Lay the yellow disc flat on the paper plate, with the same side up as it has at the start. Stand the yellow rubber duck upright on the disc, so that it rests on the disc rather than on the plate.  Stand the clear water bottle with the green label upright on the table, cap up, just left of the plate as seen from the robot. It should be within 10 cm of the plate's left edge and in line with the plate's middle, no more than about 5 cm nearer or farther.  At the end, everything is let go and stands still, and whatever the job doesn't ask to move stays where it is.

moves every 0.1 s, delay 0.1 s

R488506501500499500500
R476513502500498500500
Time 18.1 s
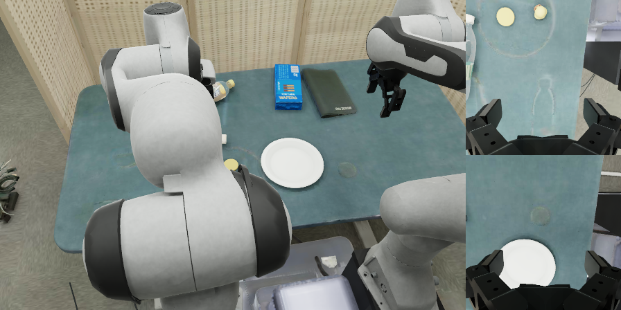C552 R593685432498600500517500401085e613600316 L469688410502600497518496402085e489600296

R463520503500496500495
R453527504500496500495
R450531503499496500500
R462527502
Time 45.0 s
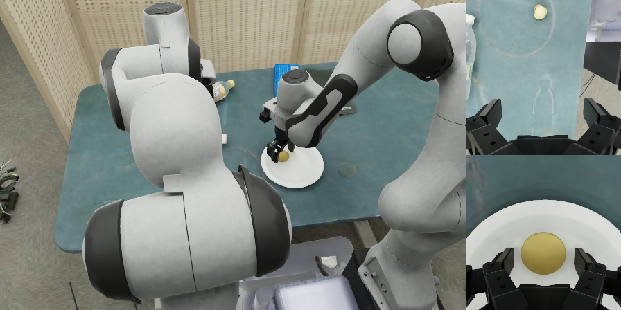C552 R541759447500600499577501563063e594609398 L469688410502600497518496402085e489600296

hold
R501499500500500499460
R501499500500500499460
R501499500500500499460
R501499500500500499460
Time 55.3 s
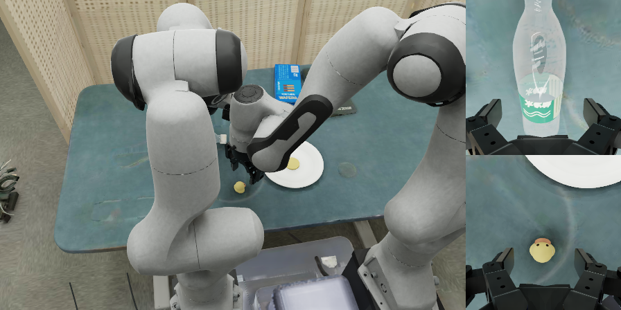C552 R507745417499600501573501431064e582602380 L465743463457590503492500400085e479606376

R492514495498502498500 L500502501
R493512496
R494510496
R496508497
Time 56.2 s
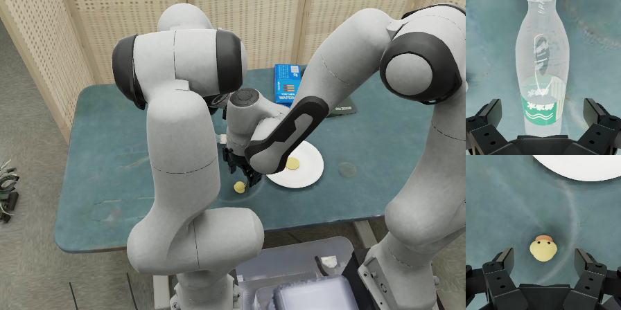C552 R506748416500600500572500431064e580603382 L465743463457590503492500400085e479607377

R498506497
R499505498
R499504499
R499504499
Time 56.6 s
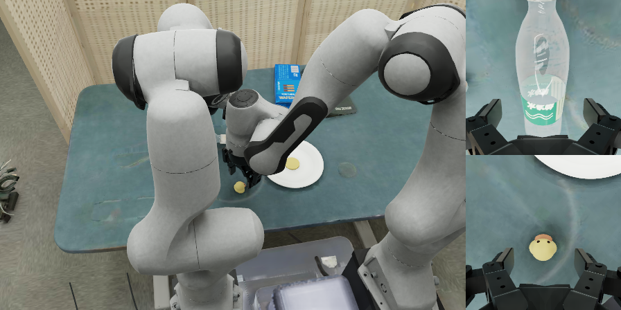C552 R506748416500600500572500430064e580603382 L465743463457590503492500400085e479607377

R499503499
R499503499
R499503499
R499502499
R499502498
R500502498
R500502498
R500502499
R500502499
R500502499
R500502499
R500502499
R500502499
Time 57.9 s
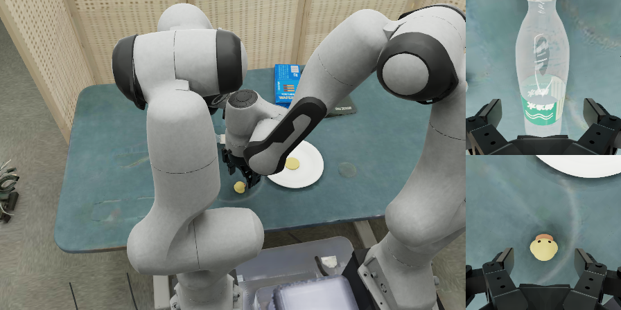C552 R505749415500600500572500430064e579604383 L465743463457590504492500400085e479607377

hold
hold
hold
hold
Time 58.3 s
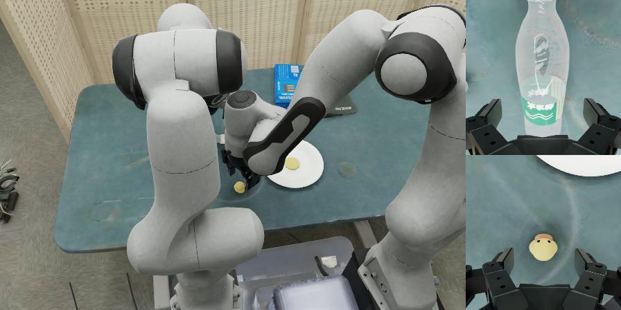C552 R505749415501600499571499430064e579604383 L465743463457590504492500400085e479607377

hold
hold
L496509502
L492518503
R498509499500502500500 L490528503
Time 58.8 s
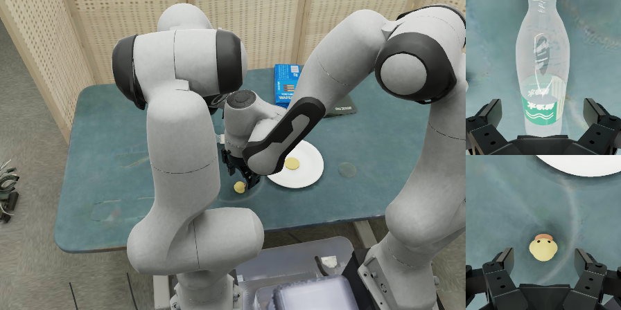C552 R505749415501600499571499430064e578604383 L465744463457590504492501400085e478607378

R496517499501503500500 L490534504
R495518498 L493528504
R493521498 L495525506
R492521499499502503500 L497521507
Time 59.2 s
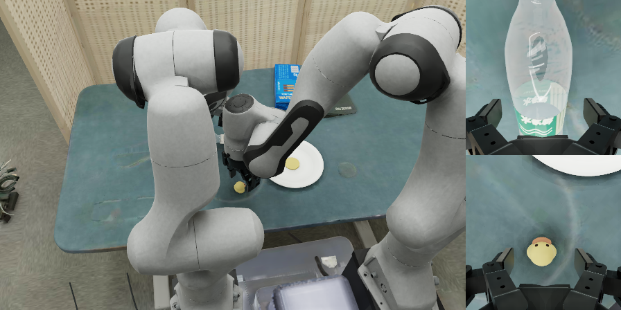C552 R506753415503600500570498428064e576606385 L462752463457590503492500400085e477610382

R493517501500501503500 L498515507
R494515501500501503500 L498513506
R494512501500500503500 L498512506
R493508501500500503460 L499509505500499500460
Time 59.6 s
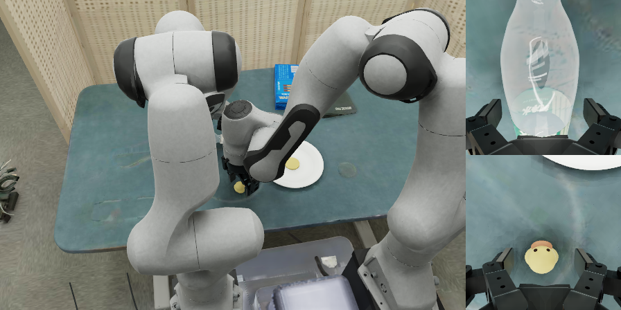C552 R506758415504600500569497428064e574608387 L461756463458590503492500400085e477613384

R493505500500500504460 L500507505500499500460
R494502501500500504460 L501504505500499500460
R494501500500501503460 L501503504500500500460
R495500501500500503460 L501503504500500500460
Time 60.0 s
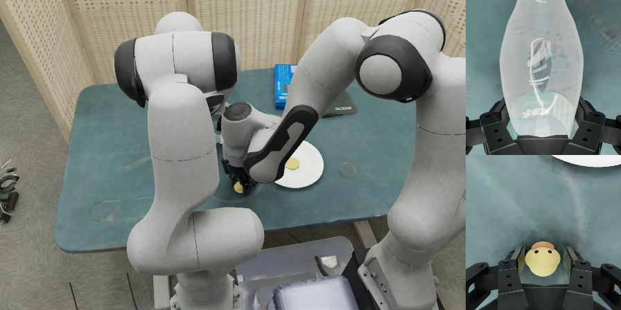C552 R505759415503600499569497428033e573609388 L461757464458591503493500400058e476613385

R495500500500500503467 L501503503500500500460
R495500500500500503473 L501503503500500500460
R495500500500500503473 L501503503500500500460
R495501500500500503473 L501503503
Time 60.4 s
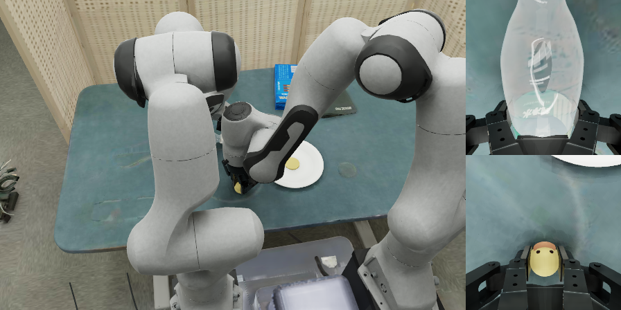C552 R505759415503600499569497428026e573609388 L461757464458591503493500400057e476614385

R495500500500500503490 L501503503
R495501500500500503490 L501503503
R495501500500500503490 L501503502
R495500500500500503490 L501503501
R495497500500500503490 L501500501
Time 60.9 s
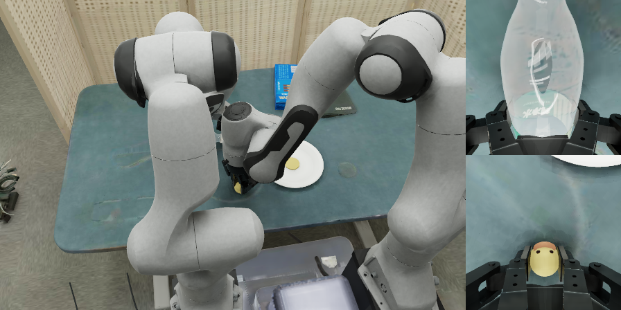C552 R505759415503600499569497428026e573609388 L461757464458591504493500400057e476614385

R495495500500500503490 L501496500
R495492500500500503490 L501492500
R495489500500500503490 L501488500
R496489499 L501489499
R498490498 L501489498
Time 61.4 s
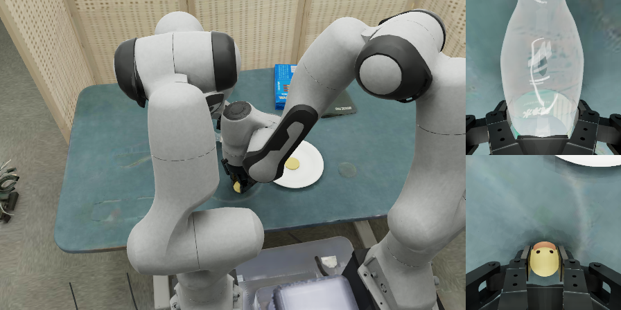C552 R504758416502600500569498428026e573609388 L460756465458590504493501400057e476614385

R499491497 L501490497
R500492497 L501491496
R500492497 L501491496
R500493497 L501491496
R500493497 L501491496
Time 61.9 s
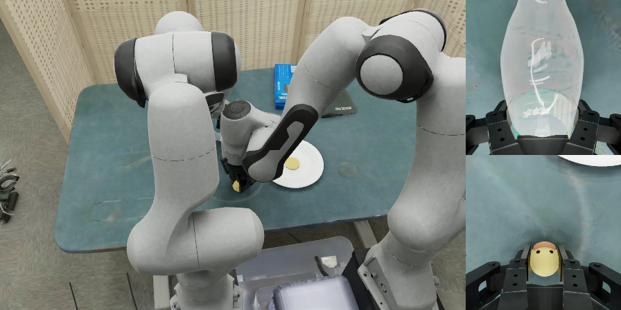C552 R504757416502600500569499428026e574609388 L460756465458590504493501400057e476614385

R501494497 L501491496
R502495497 L502491496
R502495497 L502492495
R502495497 L501494494
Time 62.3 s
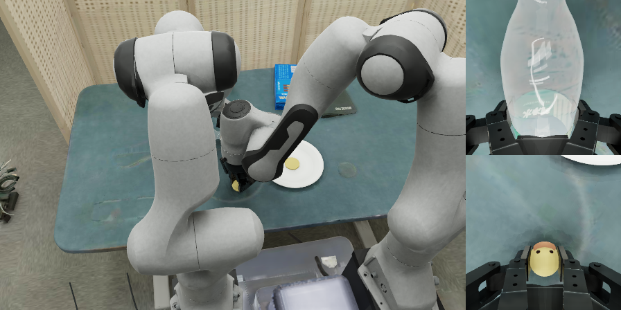C552 R503757416502600500569499428026e574609388 L461754466458591505493502400057e476613385

R502495497 L501497493
R502495497 L501498492
R503496497 L501499492
R504497498 L501498492
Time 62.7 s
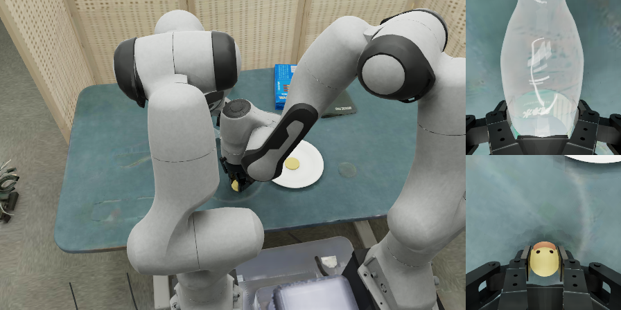C552 R503756415501600500569499427026e574609387 L461754466458591505493502400057e477613384

R504499498 L501498492
R503500498 L501498492
R502500498 L501498492
R501500498 L501498492
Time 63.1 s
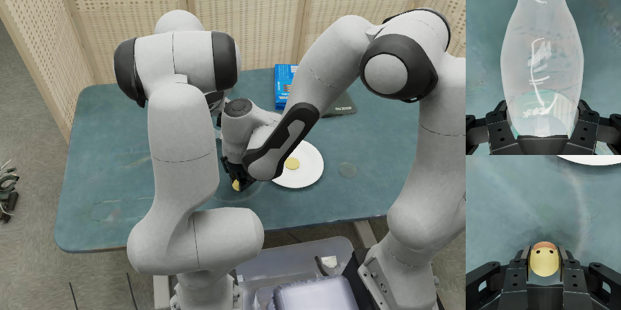C552 R504756415501600500569499427026e575608387 L461754466458591505493502400057e477613384

L501498493
L500498495
L500498498
hold
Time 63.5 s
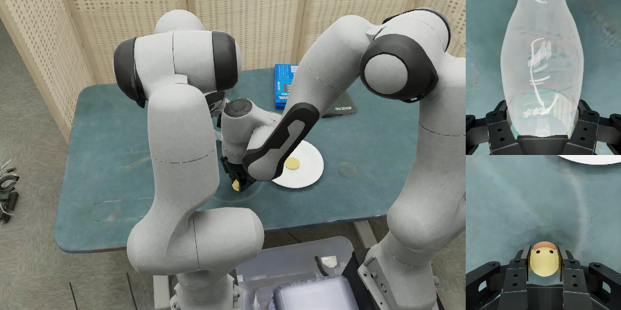C552 R504756415501600499569499428026e575608387 L461754464458591503493500400057e477612384

hold
hold
hold
hold
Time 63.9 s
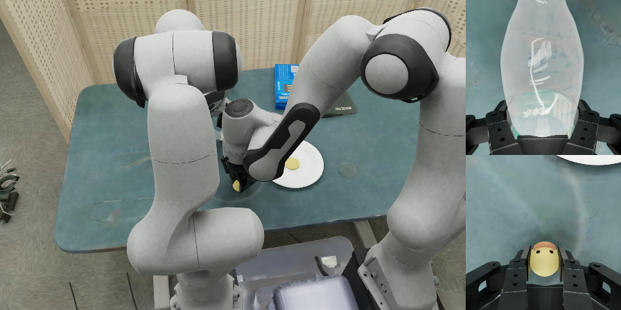C552 R504756415501600499569499428026e575608387 L461753464458591503493500400057e477612383

hold
R502491502 L501491500
R504482503 L502480500
R515474509 L506467497499500493490
R526469514 L510458494498501486490
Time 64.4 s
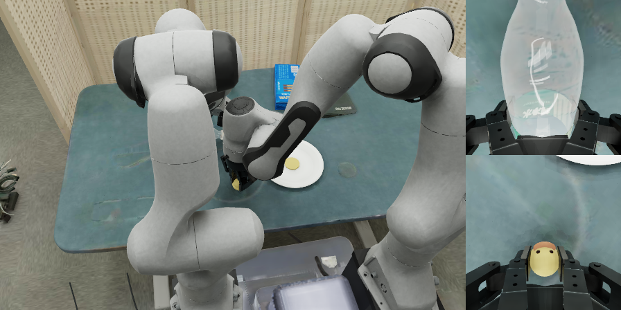C552 R504753416498600499569500428026e577606385 L462750464459591502493499400057e477610381

R539474518 L511460490498501482490
R546480521501500497490 L507465487499501481490
R547486519501500497490 L506473486499501482490
R547492518 L509481486499502482490
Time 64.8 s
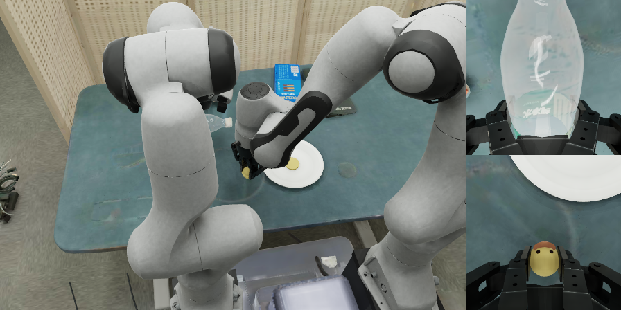C552 R516746424499600500569501427026e584601381 L467738462480598499492497400057e476604372

R545495518 L511486488500502483490
R543497519 L512488489500502483490
R543498520 L512489490500501483490
R543499522 L511490490500501483490
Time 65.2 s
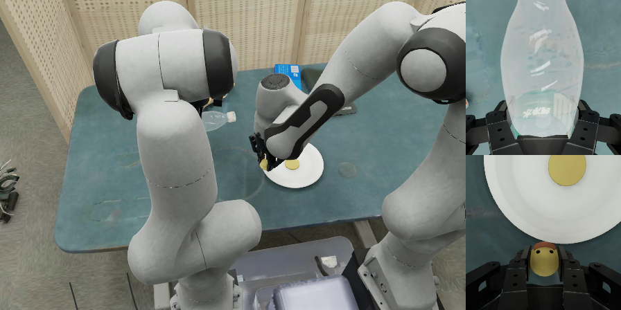C552 R528745429500600500569500427026e589599378 L472735458496600497491497400057e475601367

R542500523 L510490490500501484490
R542503524 L510490489499501483490
R541507524 L512490488499501481490
R533508519 L509492491499501484490
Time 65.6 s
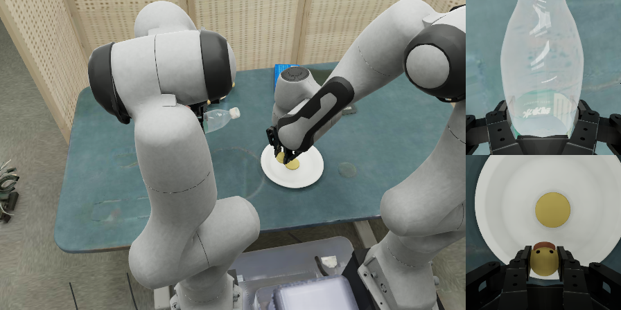C552 R541746436500600500569499427026e592598378 L478733455516599495489497401057e474600364

R525514515 L510493490499501482490
R517520511 L512493489499500480490
R509518507 L515493487498500477490
R503516505 L515493487498500476490
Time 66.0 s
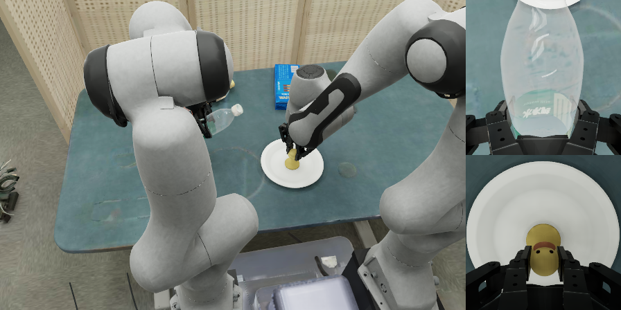C552 R549748439500600500568500427026e594599380 L484731451537593493487497401057e473599363

R500511504 L515493487498501475490
R498508505 L515494488498501475490
R498506505 L516495489498500475490
R498506505 L517497490498500474490
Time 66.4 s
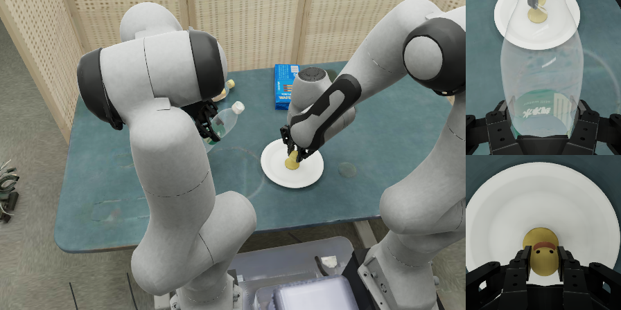C552 R549750439500600500568500427026e594599382 L491727445559580489485498401057e470600363

R498506505 L519499490497500474490
R498506505 L520500490497500473490
R498506505 L523501488497500473490
R498506505 L524502488497500473490
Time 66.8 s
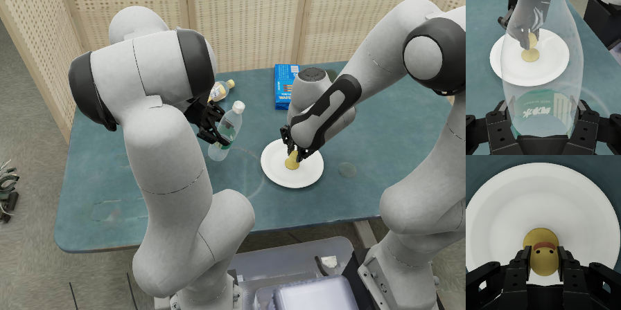C552 R549750439500600500569500428026e594600382 L500725439578561486483499401057e466602365

R497505504 L515504493498499481490
R496503504 L514508493498499486490
R496501502 L512509493498499489490
R497500501 L513509492498499491490
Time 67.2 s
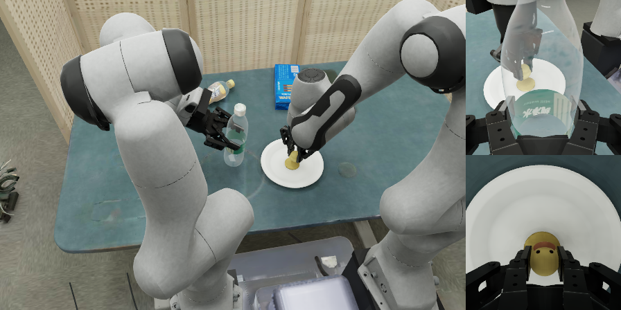C552 R549752440500600500570500428026e594600384 L507725436588545484482500402057e461605368

L511509492498499492490
L506512494499498495490
R499498500 L502513497499498497490
R499498500 L499515499
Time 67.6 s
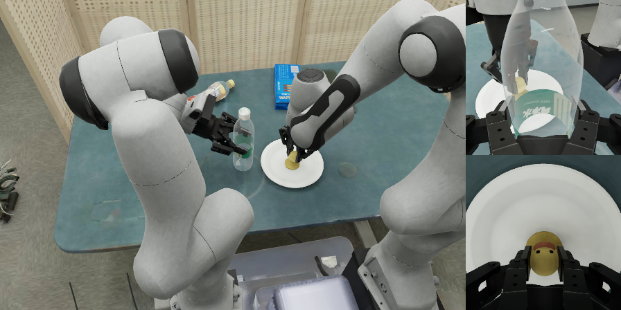C552 R549752440500600500570500428026e593601384 L512727432590539483481501402057e460606370

R499498500 L498516500
L498517501
L498518502
L497518503
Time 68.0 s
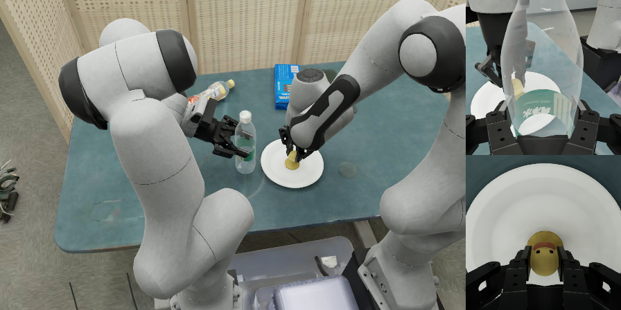C552 R548752440500600500569500428026e593601384 L513728431591538483481500402057e459607371

L496516503
L496514504
R501499499 L495512504
R501499499 L495512504500498502490
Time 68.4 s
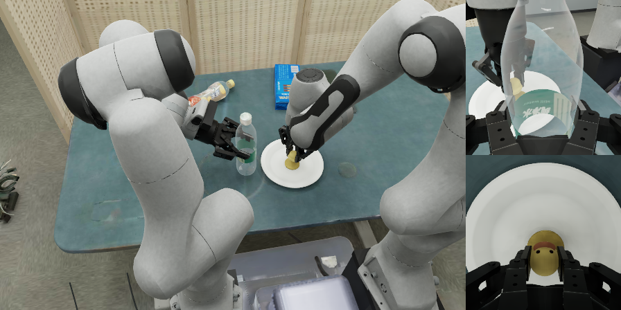C552 R548752440500600500569500428026e593601384 L513729431591538483481500402057e458608372

R501499499 L495512504500498502490
R501499499 L495512504500498502490
R501499499 L495512504500498502490
R502499499 L495512504500498502490
R502499499 L496510504
R502499499 L497506503
R501499499 L497503502
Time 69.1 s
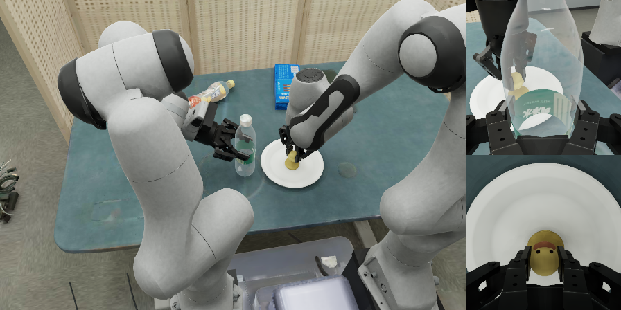C552 R548752440500600500569500427026e593601384 L512732432591539484483500401057e457609373

R501499499 L497500502
R501499499 L497500502
R501499499 L497499502
R501499499 L498499502
R501498499 L498499502
R501499499 L498499502
R501499499 L497499502
R501499499 L497500502
R501499499 L497500502
R501498499 L498500502
R501499499 L498500502
R501499499 L498500502
L498500502
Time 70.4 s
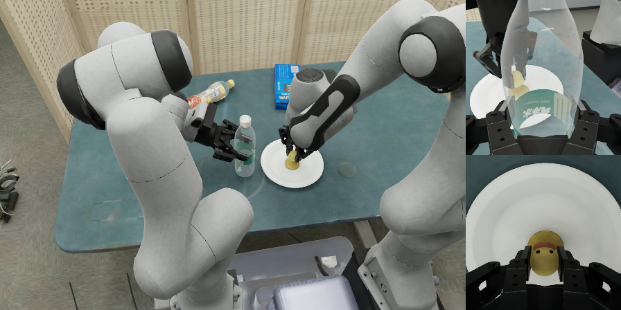C552 R548752440500600500569500428026e593601384 L512732432591539485483500401057e457609373

L498500501
hold
hold
hold
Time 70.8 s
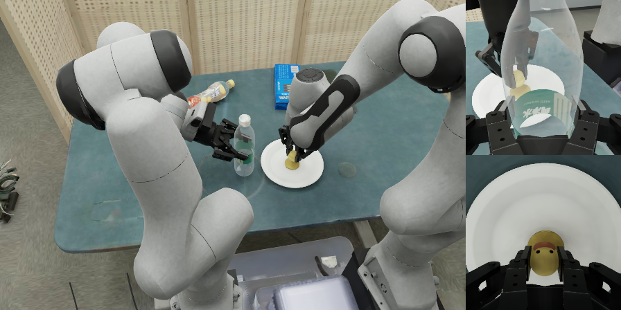C552 R548751440500600500569500428026e593601384 L512732432591539485484500401057e457609373

hold
R501502499
R501505498
R501506498
R501509499
R500511500
R499511500
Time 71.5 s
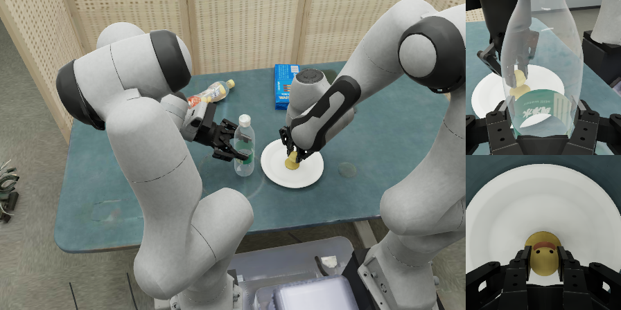C552 R549752440501600500569499428026e593601384 L512732432591539485483500401057e457609373

R497513500
R496515501
R495515501
R494515502
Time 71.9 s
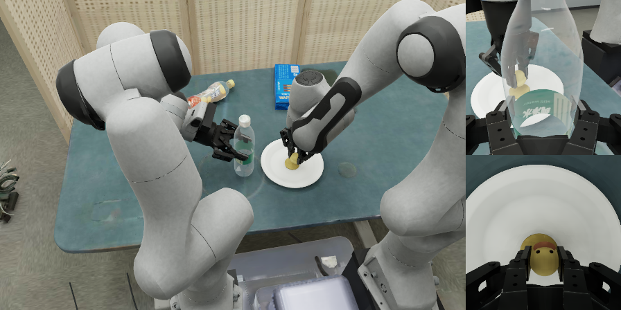C552 R550754439503600500569498428026e593601385 L511732432591539484483500401057e457609373

R494515503
R494514504
R494514504
R493515505
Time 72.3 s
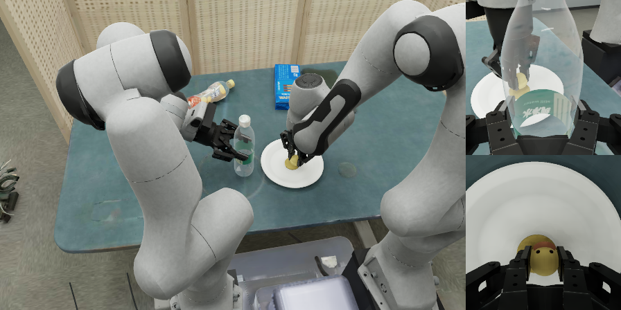C552 R550756439503600500569498428026e592602387 L511732432591539484483500401057e457609373

R493515505
R493515505
R500500500500500500490
hold
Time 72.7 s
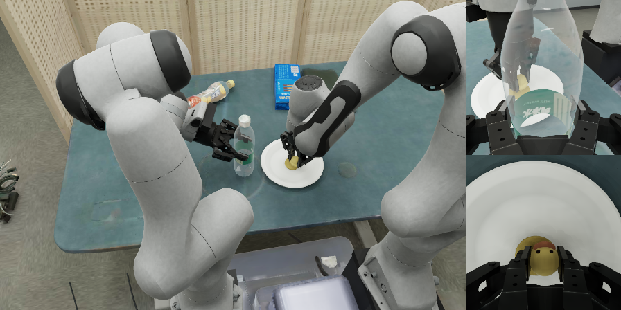C552 R550756439503600500569498428026e592602387 L511732432591539484483500401057e456609373

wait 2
L501502501
L501505502
L501506503
L500508503501500500490
L500510504
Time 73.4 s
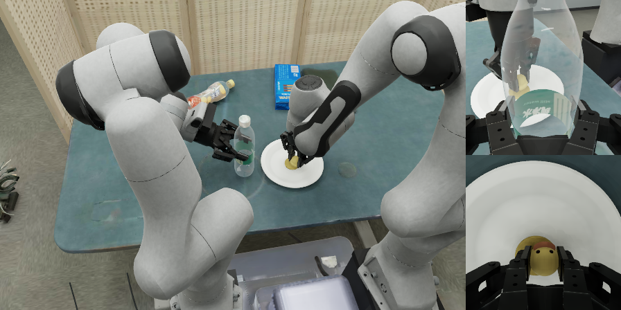C552 R550756439503600500569498428026e592602387 L512733432591538484483500401057e456610374

L500511503
L500512503
L500513502
L500512502
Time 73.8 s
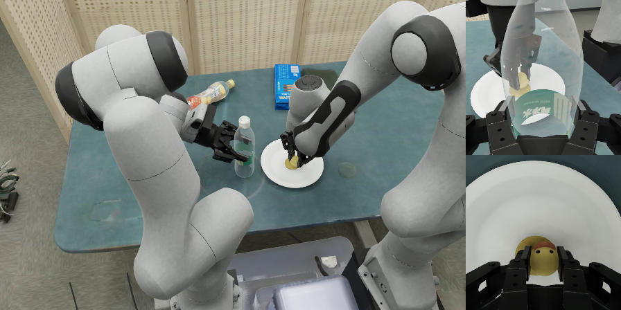C552 R550756439503600500569498428026e592602387 L512735433591538484483500401057e454612375

L500512502
L499512502
L499512501
L499512501503501501490
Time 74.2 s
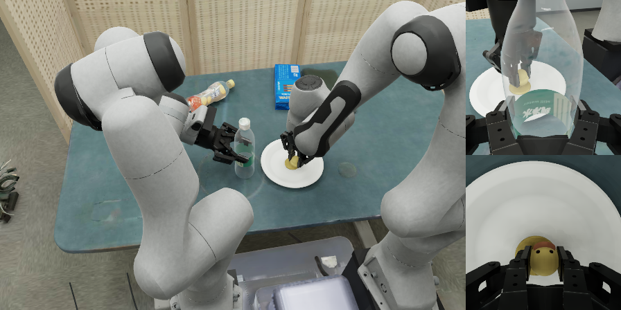C552 R550756439503600500569498428026e592602387 L512736433591538484483499401057e454613376

L500500500500500500490
hold
hold
hold
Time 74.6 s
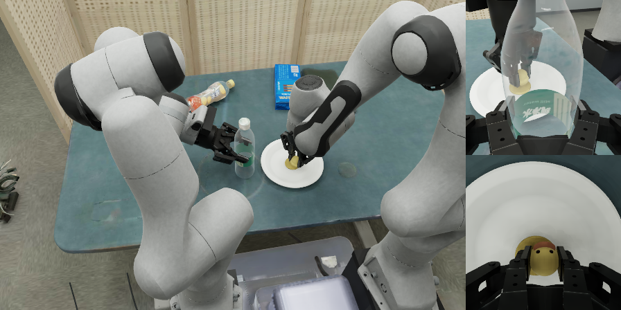C552 R551756439503600500569498428026e592602388 L512736433591538484483499401057e453613376

R500500500500500500537 L500500500500500500528
R500500500500500500537 L500500500500500500528
R500500500500500500537 L500500500500500500528
R500500500500500500530 L500500500500500500522
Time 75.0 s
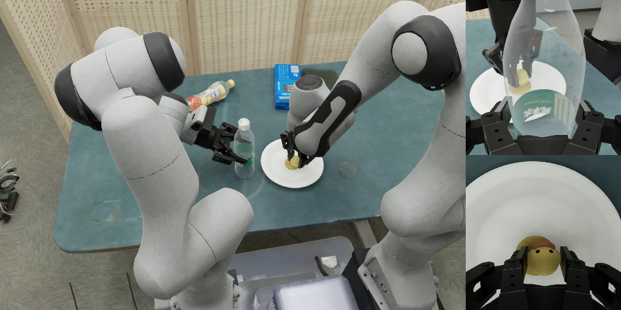C552 R551756439503600500569498428043e592602388 L512737433591538485484499401071e453613376

R500500500500500500521 L501499500500500500513
R499500500500500500512 L502499500500500500506
L502499500
hold
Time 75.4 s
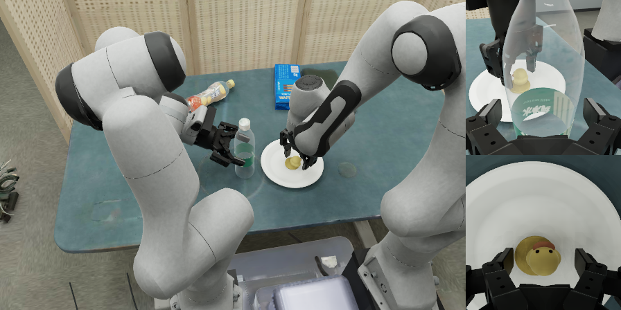C552 R551756439503600500569498428064e592602387 L512737433591538484483499401085e454613376

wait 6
R500491501 L491495502
R500483501 L482491504
R501469501 L470485506
R504458502 L461481506
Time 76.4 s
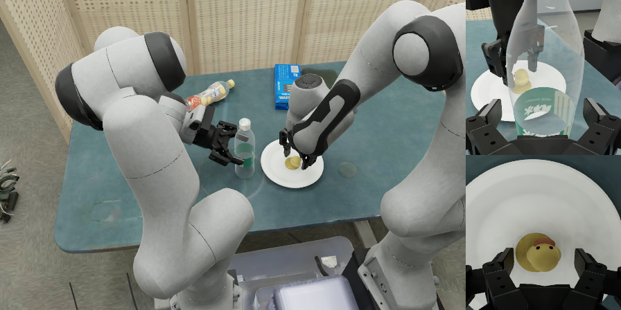C552 R550754438503600499569497427064e592601384 L509735434592537485484499401085e453613376

R506463502 L465484503
R513460502 L467479501
R519458501 L469475499
R523459502 L474468498498502502500
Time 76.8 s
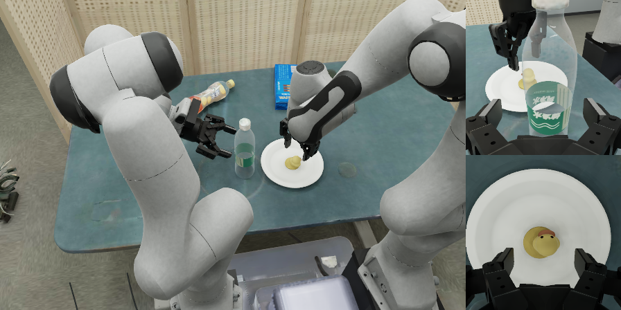C552 R550743439502600499569497427064e595597374 L500729437592536487485501401085e453611373

R525460503 L478463497498502503500
R520472502 L484473495498502503500
R514484500 L490484494498502503500
R509494499 L494495492498502503500
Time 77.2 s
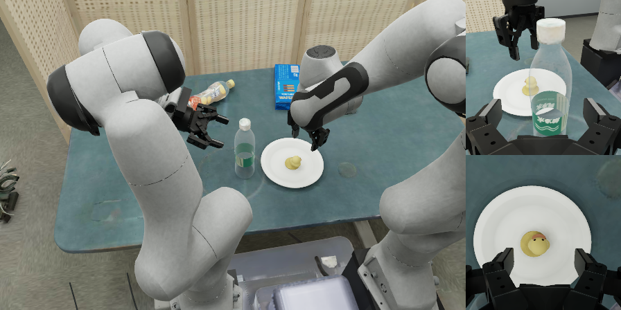C552 R555733440503600500569498427064e596594364 L495720438592536487485502401085e455608370

R506500499 L495501492497502503500
R505501500 L495503492497501502500
R503501502 L496503492497501502500
R501500503 L496503492497501502500
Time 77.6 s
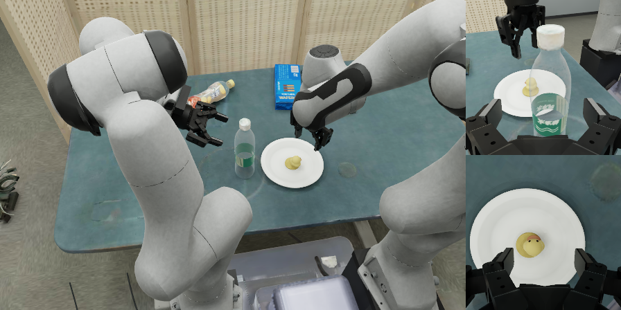C552 R557733439503600499569497428064e597594362 L495719438592536486485502401085e455607369

R500499503 L496503492497501502500
R500499503 L496503492497501502500
R500499503 L496503492498501502500
R500499503 L496503492498501502500
R500499503 L496503493498501502500
